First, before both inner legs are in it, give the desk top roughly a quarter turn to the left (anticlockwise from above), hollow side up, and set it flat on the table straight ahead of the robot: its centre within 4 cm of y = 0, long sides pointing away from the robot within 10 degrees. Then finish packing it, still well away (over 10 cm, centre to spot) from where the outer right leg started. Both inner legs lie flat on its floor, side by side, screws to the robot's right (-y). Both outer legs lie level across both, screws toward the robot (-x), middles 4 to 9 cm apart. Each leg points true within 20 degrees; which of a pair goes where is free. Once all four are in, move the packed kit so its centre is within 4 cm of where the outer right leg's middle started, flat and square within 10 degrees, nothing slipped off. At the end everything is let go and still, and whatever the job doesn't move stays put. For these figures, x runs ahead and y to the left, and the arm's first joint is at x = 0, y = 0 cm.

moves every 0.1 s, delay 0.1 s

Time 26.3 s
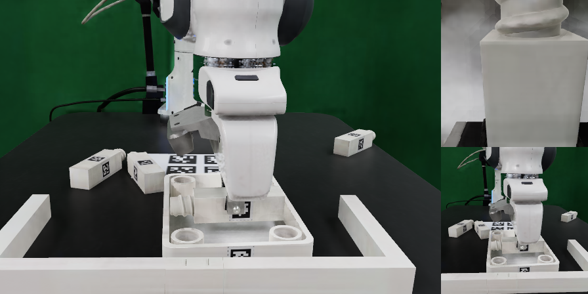C516 R504549369500600502489498599030e482415445

R502514494
R502512495498502500490
R502509495498502500490
R502508495497502500490
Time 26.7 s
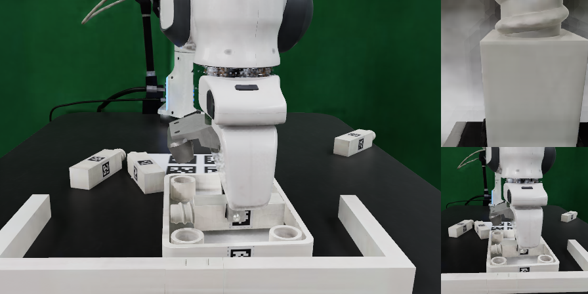C516 R505551369500600502488498599030e482417444

R502507495497502500490
R502507495497502500490
R502507497
R502506498
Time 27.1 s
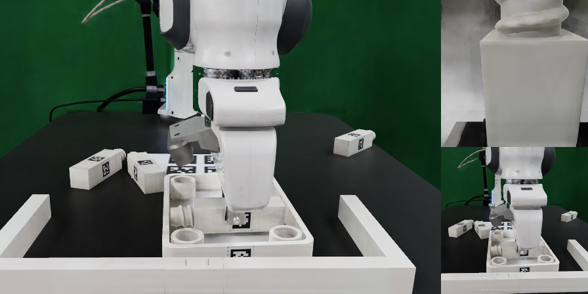C516 R505552368500600501489500599030e482417443

R502503498
hold
hold
hold
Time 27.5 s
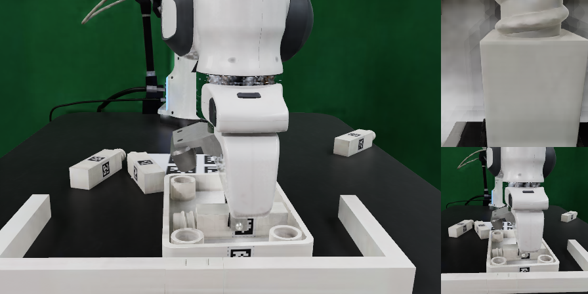C516 R505553367500600499490501600030e483418442

hold
hold
R499499501501500500514
R499499501501500500510
R499499501501500500506
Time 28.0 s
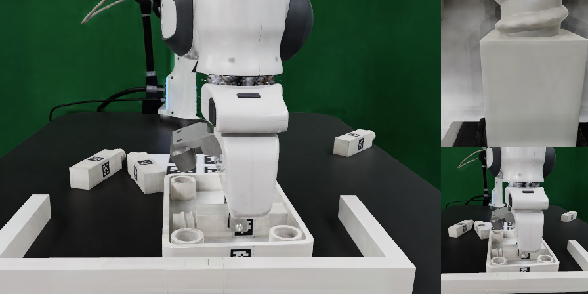C516 R505553367500600499490501600036e483418442

hold
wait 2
R499482504
R498464507
R497460511
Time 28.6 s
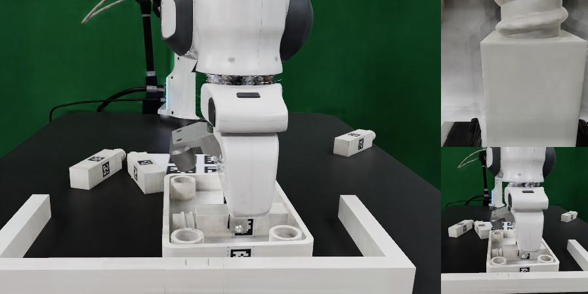C516 R505553367500600499490501600039e483418443

R496460515500501500500
R493469523501507499517
R491478529501512499517
R486485536501519499508
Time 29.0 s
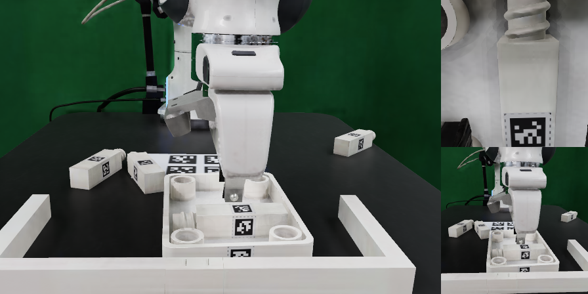C516 R503544368499600499493501600051e482412448

R481488540501523499500
R477489542500526499500
R475488543499527499500
R475488543498528499500
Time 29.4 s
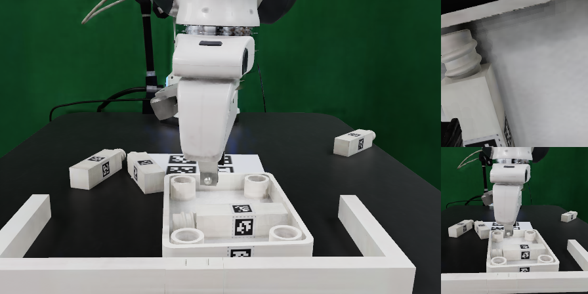C516 R498542376499600501515499599055e482407453

R475487543498528499500
R476487543498529499500
R476487543498529499500
R476487542498529499500
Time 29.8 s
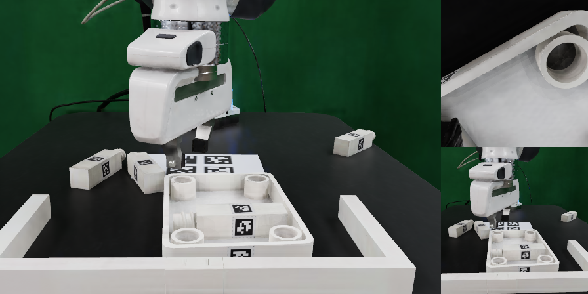C516 R491541386499600502542499591055e482403458

R475487542498528499500
R475486542498528500500
R475486542497528500500
R477487540497527500500
